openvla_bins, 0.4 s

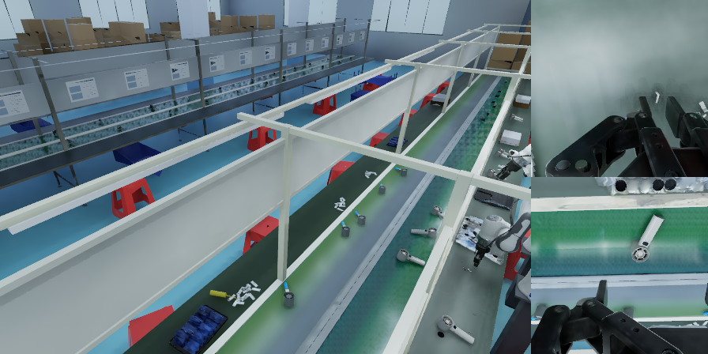R 1542 16 2113, -36 64 68, -64 36 -68, 88. L 1290 529 1927, 4 87 48, -75 34 -56, 22. Camera 1449, 0 -87 -49

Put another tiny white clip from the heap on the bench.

128 128 128 128 128 128 255 129 135 129 126 130 127 63
